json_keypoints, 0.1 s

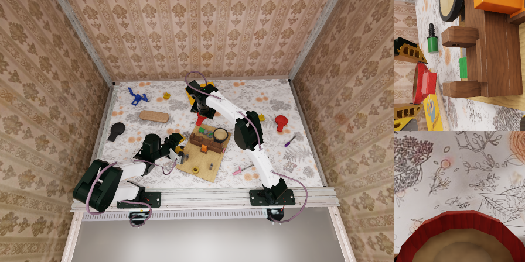R 433 -4 84, 28 -1 -96, -38 -92 -10, 68. L 250 104 97, 51 -77 -38, -39 18 -90, 57. Camera -169 16 958, 49 2 -87, -1 -100 -3
{"right": {"points": [399.1, -2.9, 198.8, 449.7, 36.4, 88.2, 416.7, -44.4, 79.2]}, "left": {"points": [188.8, 196.5, 142.2, 234.6, 110.5, 62.1, 265.0, 96.6, 131.8]}}

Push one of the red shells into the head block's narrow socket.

{"right": {"points": [378.0, -0.9, 181.6, 422.6, 7.3, 68.0, 404.6, -36.4, 67.6]}, "left": {"points": [183.4, 197.7, 133.3, 228.8, 113.6, 50.9, 259.0, 97.4, 121.3]}}
